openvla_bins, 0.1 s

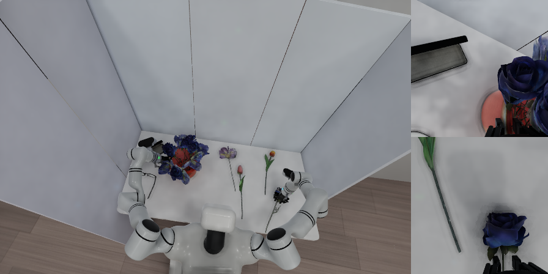R 446 388 1328, -5 58 81, 88 41 -24, 26. L -224 144 1325, 32 19 93, 92 -29 -25, 21. Camera 1361, 1 -53 -85

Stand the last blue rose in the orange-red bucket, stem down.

128 131 132 128 128 128 90 128 128 128 128 128 128 0
